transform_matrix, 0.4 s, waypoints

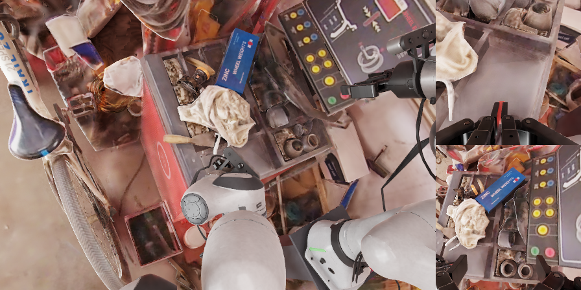R 353 -440 389, 48 0 -88, 1 -100 1, 88. L 328 -215 29, 19 -66 -73, -95 -30 2, 6. Camera 218 148 924, 21 -35 -91, -44 -87 23
right matrix: 0.880 0.014 0.475 0.353 0.015 -1.000 0.000 -0.440 0.475 0.007 -0.880 0.389; gripper: 0.088
left matrix: 0.234 -0.954 0.190 0.328 -0.691 -0.300 -0.658 -0.215 0.684 0.023 -0.729 0.029; gripper: 0.006

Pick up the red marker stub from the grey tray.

left matrix: 0.128 -0.987 0.097 0.325 -0.717 -0.160 -0.679 -0.273 0.685 0.017 -0.728 0.032; gripper: 0.000
